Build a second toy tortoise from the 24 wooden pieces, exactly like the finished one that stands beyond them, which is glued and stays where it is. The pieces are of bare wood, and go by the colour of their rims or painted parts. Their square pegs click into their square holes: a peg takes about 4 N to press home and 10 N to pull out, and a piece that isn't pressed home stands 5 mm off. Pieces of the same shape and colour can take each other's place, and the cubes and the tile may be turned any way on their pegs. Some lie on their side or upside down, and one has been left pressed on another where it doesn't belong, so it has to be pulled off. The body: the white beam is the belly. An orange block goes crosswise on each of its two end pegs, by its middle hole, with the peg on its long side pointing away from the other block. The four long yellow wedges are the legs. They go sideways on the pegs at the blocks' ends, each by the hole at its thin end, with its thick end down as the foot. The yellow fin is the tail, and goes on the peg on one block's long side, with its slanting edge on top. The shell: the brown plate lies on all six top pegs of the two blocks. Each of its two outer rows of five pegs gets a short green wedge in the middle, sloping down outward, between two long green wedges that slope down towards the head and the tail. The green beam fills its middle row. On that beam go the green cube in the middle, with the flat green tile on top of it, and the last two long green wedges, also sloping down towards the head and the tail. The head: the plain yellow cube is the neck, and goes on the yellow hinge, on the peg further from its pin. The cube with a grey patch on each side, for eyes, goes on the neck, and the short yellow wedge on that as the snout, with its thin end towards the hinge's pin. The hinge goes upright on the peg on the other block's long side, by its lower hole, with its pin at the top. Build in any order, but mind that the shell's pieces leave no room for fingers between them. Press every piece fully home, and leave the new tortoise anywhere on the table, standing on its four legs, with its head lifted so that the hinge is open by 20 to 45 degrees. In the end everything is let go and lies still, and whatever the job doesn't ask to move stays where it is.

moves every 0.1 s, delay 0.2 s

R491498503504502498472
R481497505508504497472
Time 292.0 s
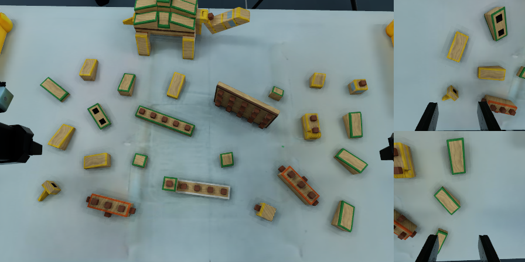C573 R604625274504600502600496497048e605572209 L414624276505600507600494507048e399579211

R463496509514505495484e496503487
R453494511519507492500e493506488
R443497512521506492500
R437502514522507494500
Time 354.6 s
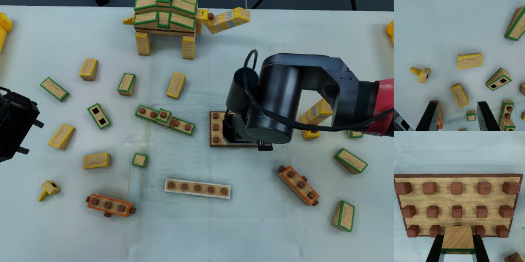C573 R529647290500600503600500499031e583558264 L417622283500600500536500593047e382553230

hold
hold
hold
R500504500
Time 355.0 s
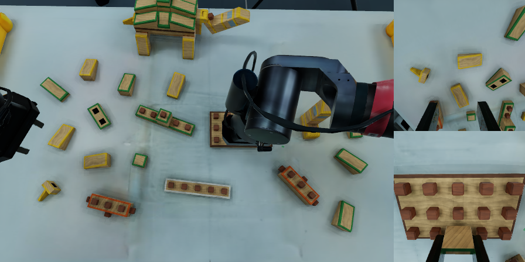C573 R529648290500600503600500499031e583558264 L417622283500600500536500593047e382553230

R500507500
R500507500
R500507501
R500504500
R500504500
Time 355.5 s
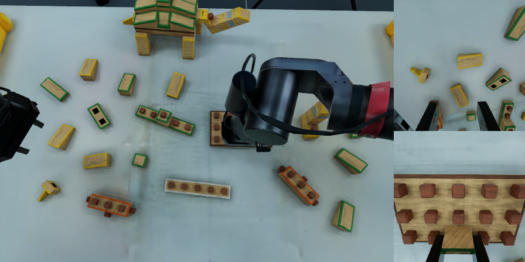C573 R529650290500600503600500499031e582559264 L417622283500600500536500593047e382553230

R500502500
R500501499
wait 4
R500501499500500500517
R500501499500500500517
R500501499500500500515
R500500500
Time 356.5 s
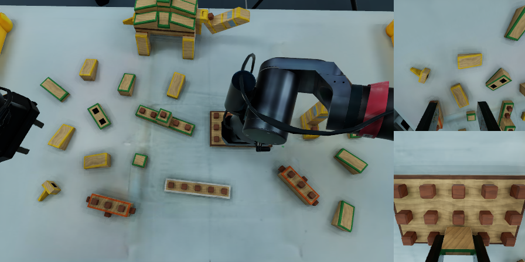C573 R529650290500600503600500498038e582559264 L417622283500600500536500593047e382553230

R500500500
hold
hold
hold
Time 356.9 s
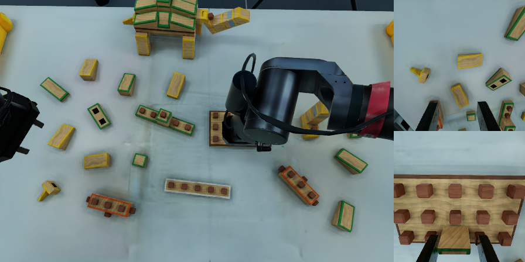C573 R529650290500600503600500499047e582559264 L417622283500600500536500593047e382553230

R499501499
R498502499
R498492499
R498483499
R509476513502505499500
R518474526504511499500
R530482539505516498500
R535490546506518498500
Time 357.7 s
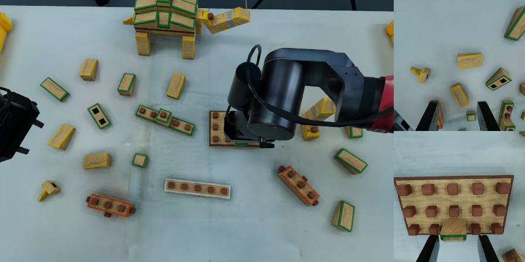C573 R531644293501600504600499493047e584556264 L417622283500600500536500593047e382553230

R538496548506518498500
R534498545505517499500e501502498
R528503537505515500500e498506498
R522508528504513500500
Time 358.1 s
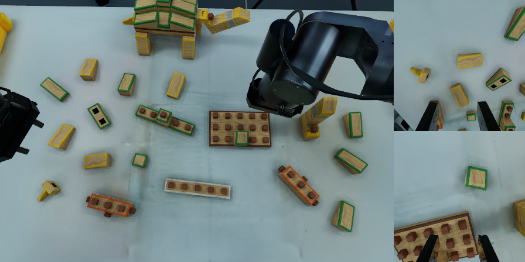C573 R545640310505599511595498469047e587553264 L417622283500600500536500593047e382553230

R515507518503509500500
R510504514502506500500
R504503507
R500501502
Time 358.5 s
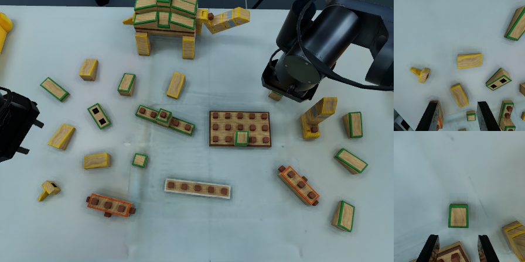C573 R554643320508599515589500454047e586555264 L417622283500600500536500593047e382553230

R498499500
R498499501
hold
hold
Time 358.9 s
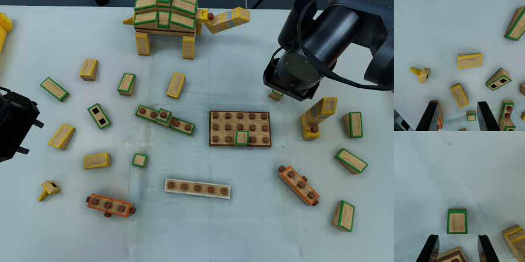C573 R555643321508599515588500453047e585555264 L417622283500600500536500593047e382553230

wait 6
R501507500
R501514500
R501520500500499499500
R501523500
R501519500
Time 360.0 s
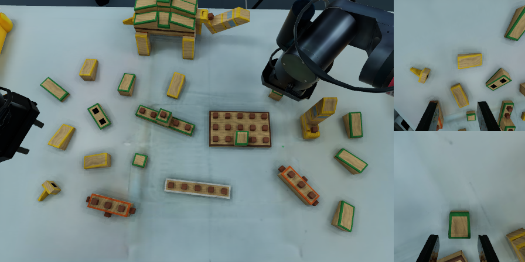C573 R555645322508599516588501453047e584556265 L417622283500600500536500593047e382553230

R502515499
R502508499
R501504498
R501502499
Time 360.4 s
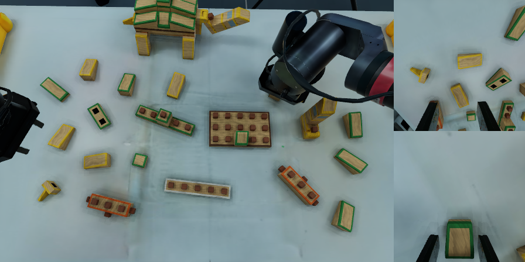C573 R555653323508598516589500453047e580560264 L417622283500600500536500593047e382553230

R501502499
R501502499
hold
hold
hold
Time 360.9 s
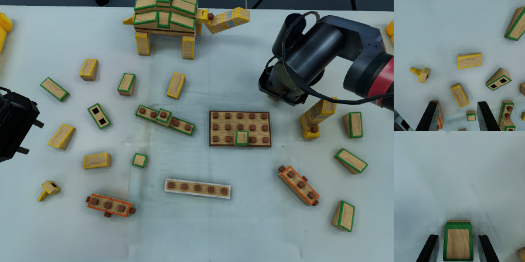C573 R555653322508598515589500454047e579560264 L417622283500600500536500593047e382553230

hold
R500500500500500500460
R500500500500500500460
R500500500500500500466
R500500500500500500470
R500500500500500500470
